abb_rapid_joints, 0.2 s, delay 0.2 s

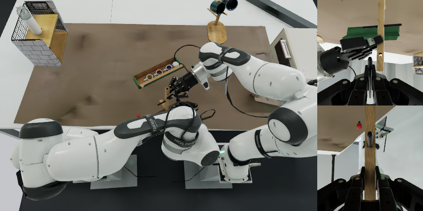R joints 19 -14 8 -148 72 104 48, 244 -23 190, -45 79 -41, -87 -49 1, 19. L joints -10 -25 -80 -118 33 102 66, 167 -65 281, 82 22 -54, -30 95 -7, 7. Camera -203 21 1079, 40 0 -92, 1 -100 0
T_ROB_R: MoveAbsJ [19.1,-14.4,8.1,-147.5,72.2,103.6,48.3], vmax, fine, tool0;
T_ROB_R: g_MoveTo 18.5;
T_ROB_L: MoveAbsJ [-10.5,-25.0,-80.1,-118.2,33.5,101.9,65.7], vmax, fine, tool0;
T_ROB_L: g_MoveTo 6.6;

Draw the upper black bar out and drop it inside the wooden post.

T_ROB_R: MoveAbsJ [19.1,-14.6,8.2,-147.8,71.8,104.1,48.4], vmax, fine, tool0;
T_ROB_R: g_MoveTo 0.4;
T_ROB_L: MoveAbsJ [-6.5,-35.9,-84.9,-125.9,47.4,102.3,60.0], vmax, fine, tool0;
T_ROB_L: g_MoveTo 0.1;
